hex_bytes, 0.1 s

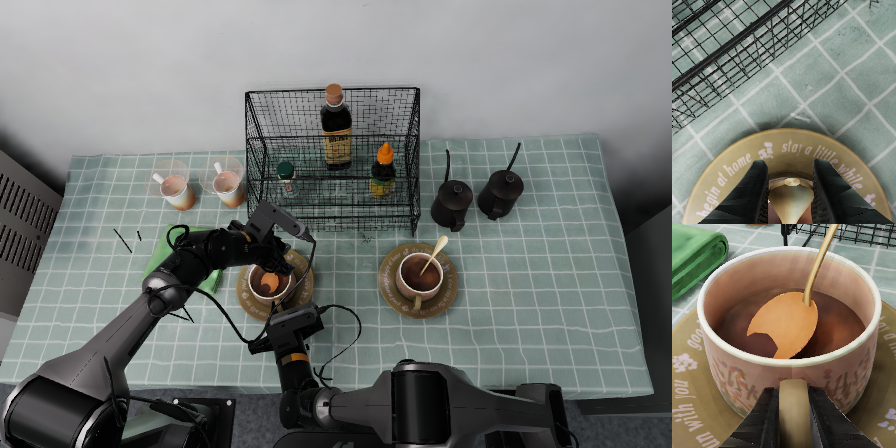R -152 820 210, -30 42 86, 94 -1 33, 11. L -142 729 305, 32 87 38, 77 0 -64, 16. Camera 873, -4 90 43, 100 5 0

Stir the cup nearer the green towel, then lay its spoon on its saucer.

800800800800800800FFF7F07DC7D7867869755FFF
